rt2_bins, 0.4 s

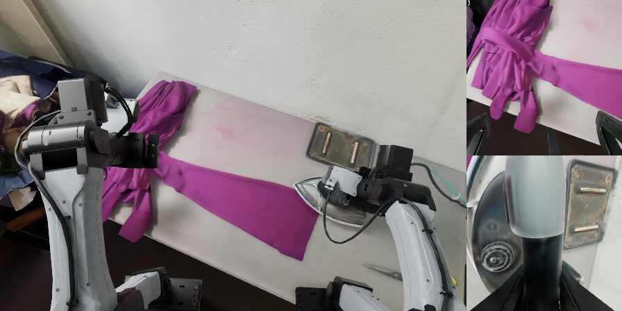R 281 -278 146, 43 -4 -90, 86 -28 43, 28. L 269 274 317, 47 -1 -88, 1 -100 1, 98. Camera -14 50 843, 47 1 -88, 5 -100 2

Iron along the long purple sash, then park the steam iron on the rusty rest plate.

0 113 165 126 120 126 129 255 128 128 128 128 128 128 0
